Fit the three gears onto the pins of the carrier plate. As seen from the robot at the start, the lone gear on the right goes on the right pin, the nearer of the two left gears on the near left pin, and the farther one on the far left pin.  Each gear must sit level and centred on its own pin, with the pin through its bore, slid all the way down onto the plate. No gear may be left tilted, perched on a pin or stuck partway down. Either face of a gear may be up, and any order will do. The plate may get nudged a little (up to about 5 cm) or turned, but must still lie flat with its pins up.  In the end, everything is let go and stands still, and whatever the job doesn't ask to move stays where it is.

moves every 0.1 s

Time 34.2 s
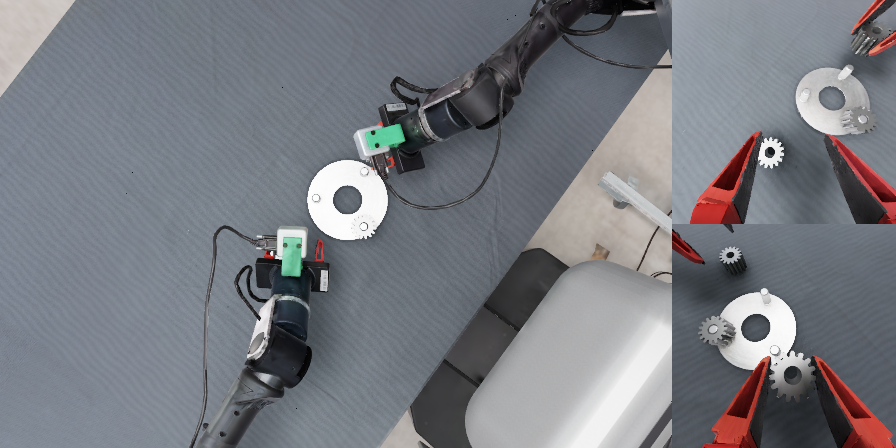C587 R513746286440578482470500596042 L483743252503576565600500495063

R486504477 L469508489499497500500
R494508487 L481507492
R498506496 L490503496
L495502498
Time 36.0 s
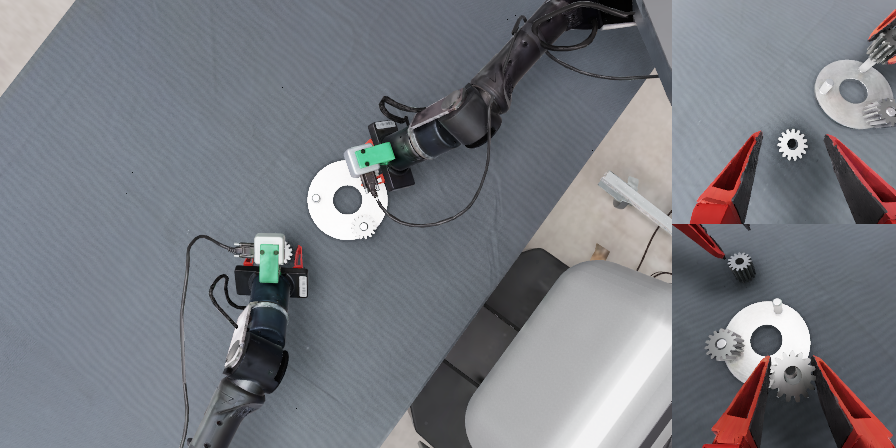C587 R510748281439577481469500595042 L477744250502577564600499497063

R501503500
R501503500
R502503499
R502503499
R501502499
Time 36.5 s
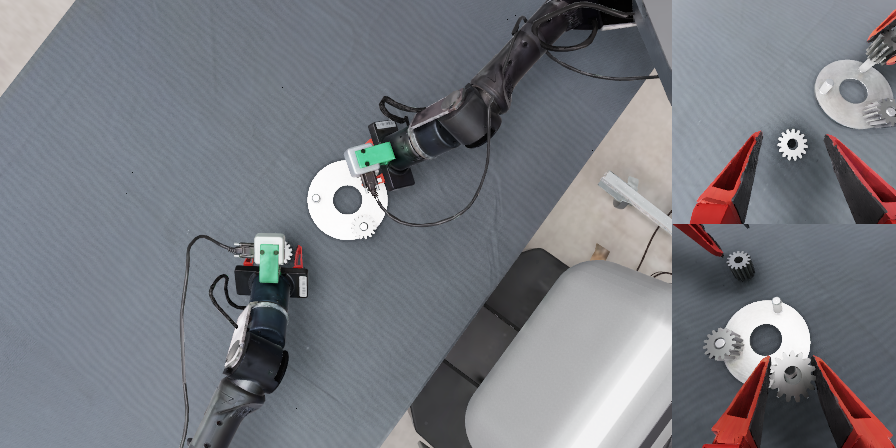C587 R510749281439577481469500595042 L477744250502577564600499497063

hold
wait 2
R501498499
R501496498
R500497497
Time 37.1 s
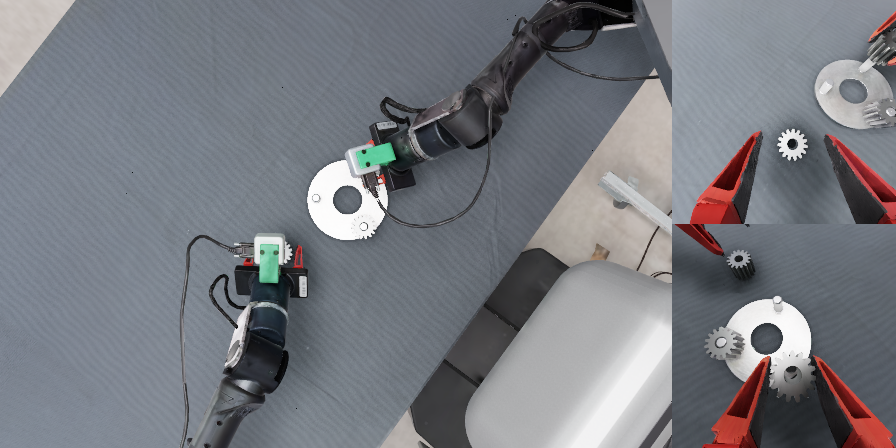C587 R511749281440578481470500595042 L477744250502577564600499497063

R498499498
R497500500
R498501500
hold
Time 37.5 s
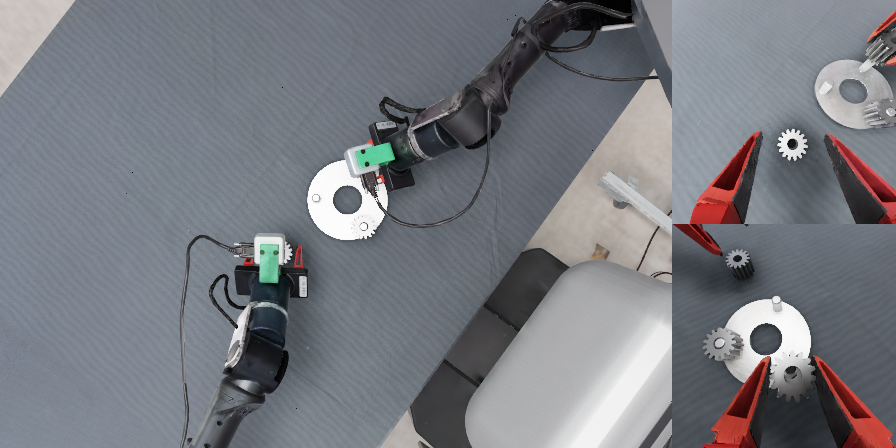C587 R511749281440578481470500595042 L477744250502577564600499497063

hold
R499499498
R499499499
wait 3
R499501499
R499503499
R499505499
R501506499
R501506499
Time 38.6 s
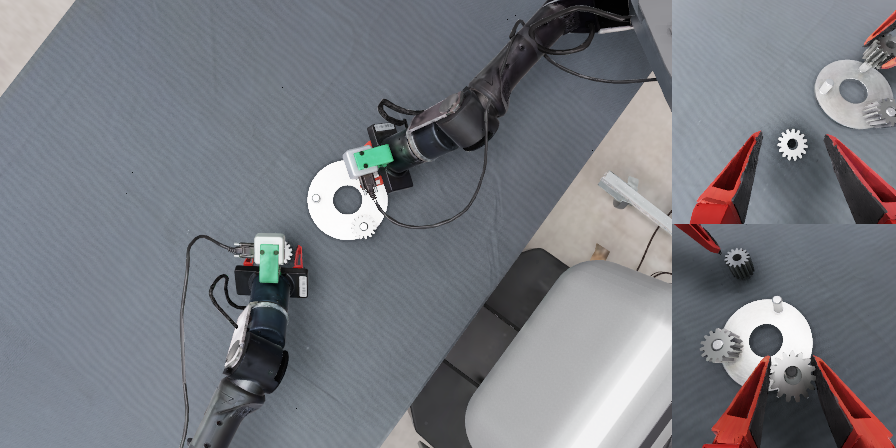C587 R510750281439577481470500595042 L477744250502577564600499497063

R501506500
R501505499
R501503499
hold
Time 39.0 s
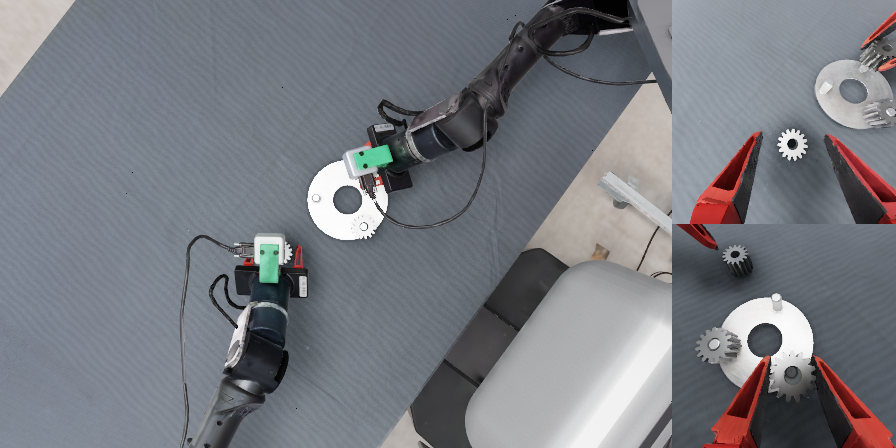C587 R510751281439577481470500595042 L477744250502577564600499497063

hold
R501504500 L501508500
R501508499 L502516500
R501510500 L503526500
R501510499 L505534499
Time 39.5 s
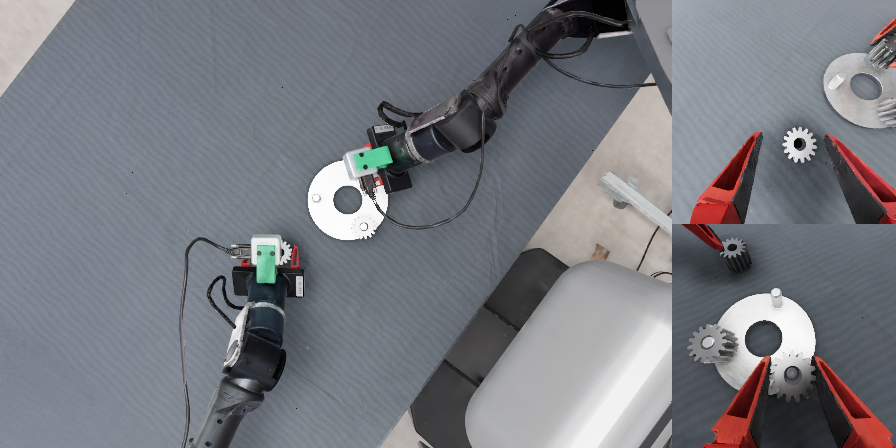C587 R510754281440577481470500595042 L475750249501576564600500498063

R501509500 L506529499
R500507500 L507520499
R500504499500500500522 L505510500500501500460
R500501499500500500522 L503504501500501500460
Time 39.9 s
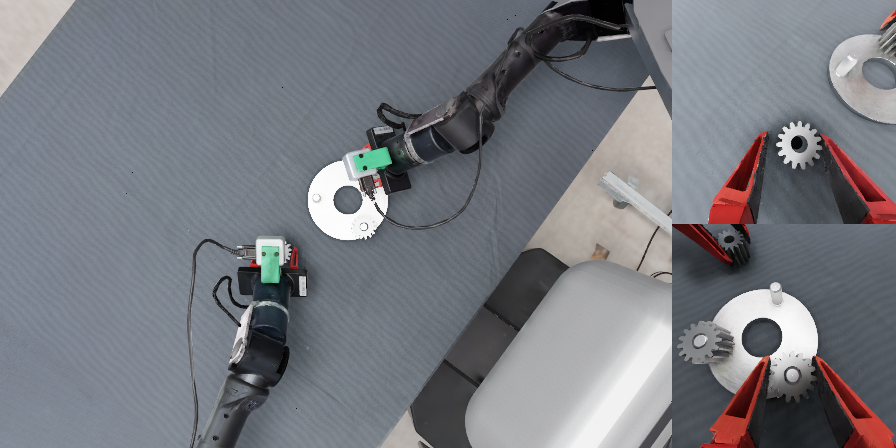C587 R510756281439577481470500595044 L476756249502577564600499498050

R501501500500500500519 L502502501500501500460
R502501501 L501502501500500501460
R502501501 L500502501500500501460
R502501501 L502502500500500500460
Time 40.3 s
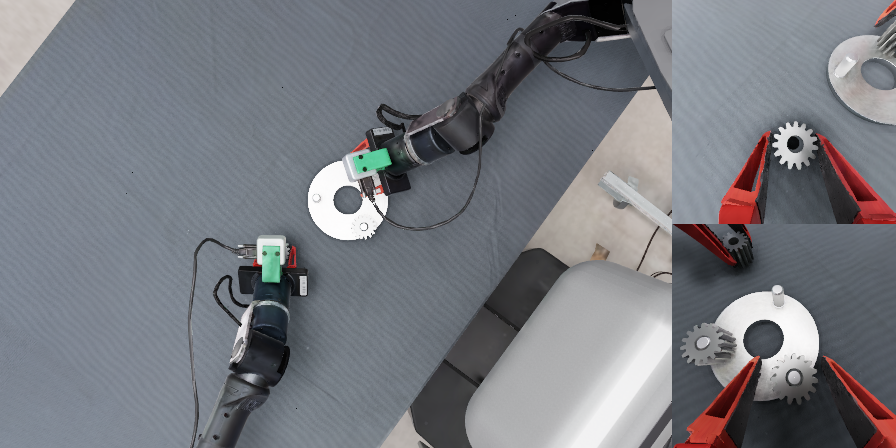C587 R510756280439577480469500595063 L476756249502576564600500498042

R502502501 L502501500
L501501500
hold
R501493501
R502486501
R506469503 L501494500
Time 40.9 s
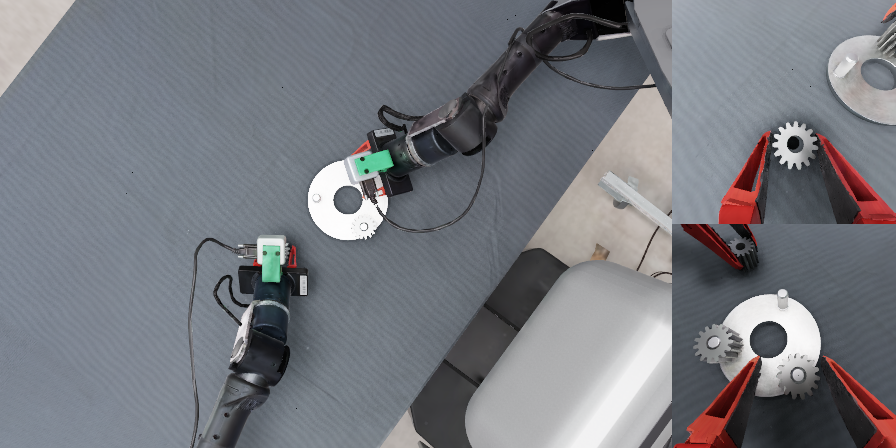C587 R511752279439577480468500595063 L476756250502576565600500498042

R511456507 L501487499
R524453514501500501524 L500471501
R536458518501500501524 L500456504
R539470520501501500513 L505456520503501502490
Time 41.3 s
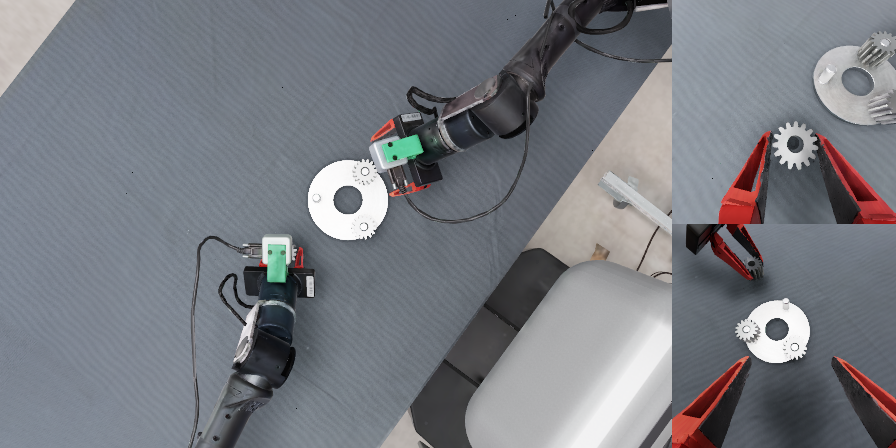C587 R521736282439577479468500595086 L479749249503578562600497499042

R534478519 L510465531503501503490
R523486513 L523479543502502502490
R515491509 L535485554503503501490
R507496505 L534492550503503501490
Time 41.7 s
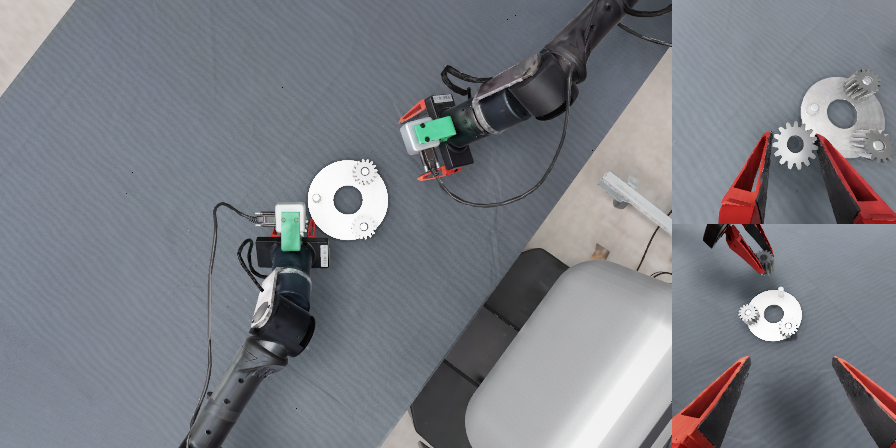C587 R530731287439577480469500595086 L486745262501579562600499500042

R502498502 L529496542503503501490
L518501525502503500490
L509505513
L503501505
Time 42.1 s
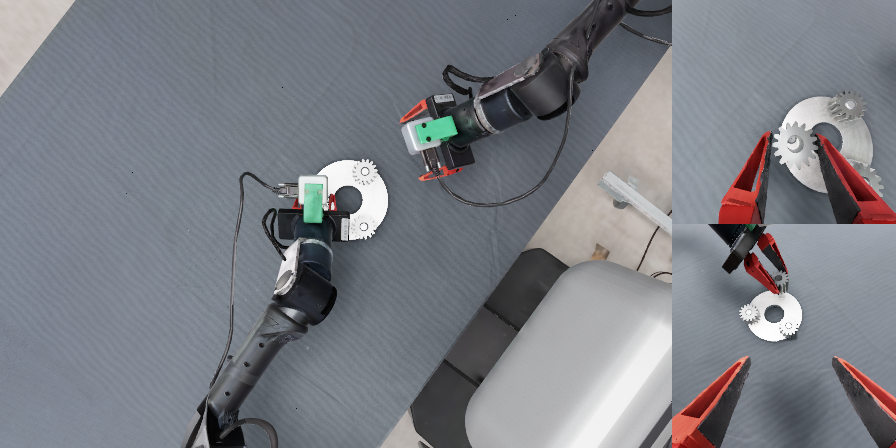C587 R530731287439577480469500595086 L493747271503578563600498498042

L500497503
L497495503
L496495502
L497494502
L497494502
L497495502
L498495502
